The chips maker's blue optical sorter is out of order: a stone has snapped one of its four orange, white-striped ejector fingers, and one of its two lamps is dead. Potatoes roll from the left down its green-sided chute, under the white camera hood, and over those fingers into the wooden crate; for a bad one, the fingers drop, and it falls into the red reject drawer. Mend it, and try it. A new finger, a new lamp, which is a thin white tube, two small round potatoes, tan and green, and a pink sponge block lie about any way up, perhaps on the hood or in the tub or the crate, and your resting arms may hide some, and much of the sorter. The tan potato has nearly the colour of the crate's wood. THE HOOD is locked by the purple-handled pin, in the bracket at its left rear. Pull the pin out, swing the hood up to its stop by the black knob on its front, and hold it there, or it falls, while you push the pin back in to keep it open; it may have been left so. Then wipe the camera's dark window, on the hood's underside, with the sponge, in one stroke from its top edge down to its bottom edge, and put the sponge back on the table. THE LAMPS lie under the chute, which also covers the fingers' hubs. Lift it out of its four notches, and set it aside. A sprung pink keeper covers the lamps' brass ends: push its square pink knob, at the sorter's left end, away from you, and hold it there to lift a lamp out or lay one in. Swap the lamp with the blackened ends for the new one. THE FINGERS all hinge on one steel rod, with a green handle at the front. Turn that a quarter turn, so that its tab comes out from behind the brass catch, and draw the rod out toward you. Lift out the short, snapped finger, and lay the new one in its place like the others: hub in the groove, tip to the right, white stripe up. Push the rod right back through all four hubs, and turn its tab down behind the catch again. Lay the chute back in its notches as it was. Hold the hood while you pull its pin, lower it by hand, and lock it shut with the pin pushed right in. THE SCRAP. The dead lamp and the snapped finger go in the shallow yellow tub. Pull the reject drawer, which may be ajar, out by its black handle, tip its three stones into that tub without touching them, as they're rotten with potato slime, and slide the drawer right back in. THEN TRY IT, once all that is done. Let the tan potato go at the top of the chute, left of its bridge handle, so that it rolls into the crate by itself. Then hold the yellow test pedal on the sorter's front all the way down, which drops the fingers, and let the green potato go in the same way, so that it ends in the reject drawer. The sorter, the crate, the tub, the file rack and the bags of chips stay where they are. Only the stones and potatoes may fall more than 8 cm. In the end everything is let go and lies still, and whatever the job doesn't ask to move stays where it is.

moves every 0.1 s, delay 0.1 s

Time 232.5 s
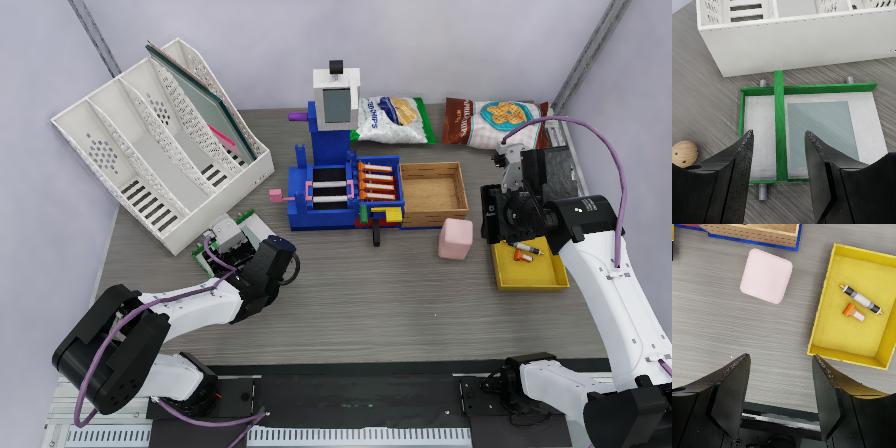C561 R574687355489582556598501518049 L438717360439530573577500564040

R503503504 L502500502
R502502504
R502503504
R502502504 L499502499
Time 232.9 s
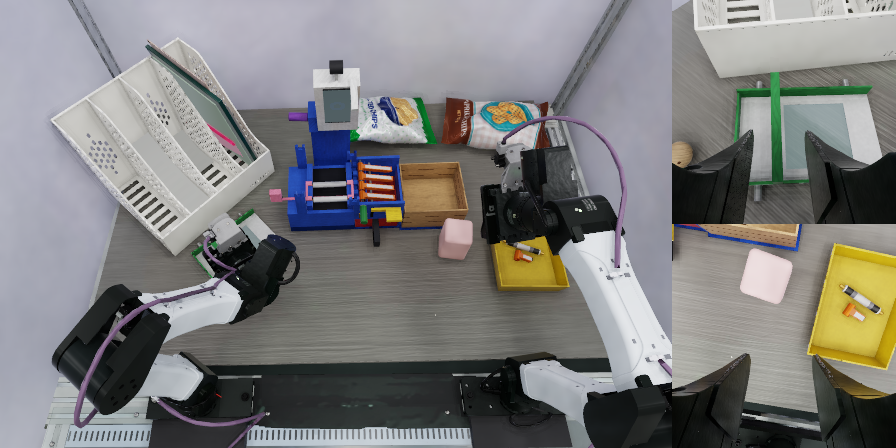C561 R574687355489582556598501518049 L438716360439530574577498564040

R502503504 L499502499
R502503504 L499502498
R503502504 L498502498
R503502504 L498502498
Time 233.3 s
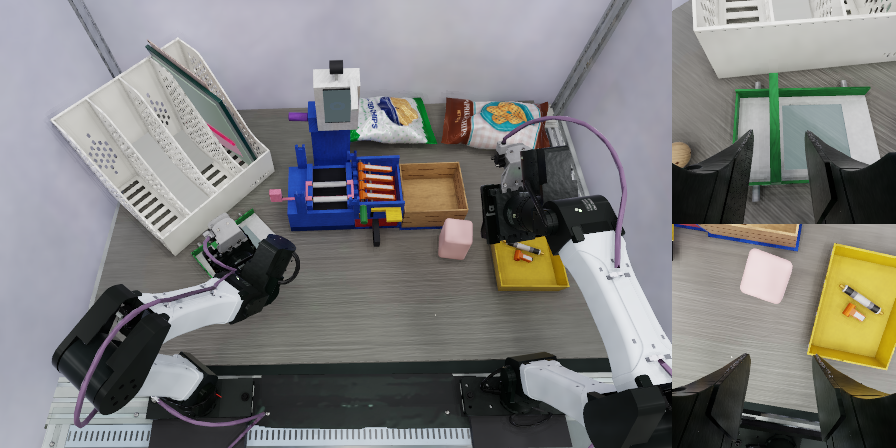C561 R574687355489582556598501518049 L438716360439530574577497564040

R502503504 L498502498
R502502504 L498502498
R502502504 L498502498
R503502504 L499502498
R503502504 L499502499
R503502504
R502502504
